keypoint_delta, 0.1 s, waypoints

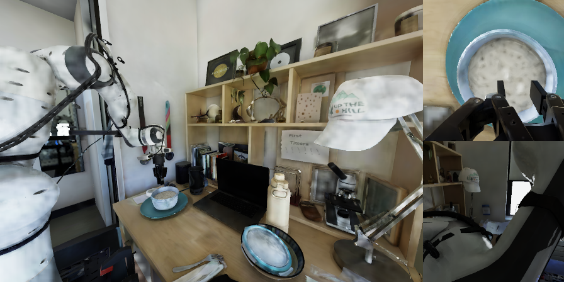R -303 343 755, 11 97 -20, -73 22 65, 36. Camera 483, 0 13 99, 100 0 0

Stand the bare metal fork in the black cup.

R577496436469507496463497504
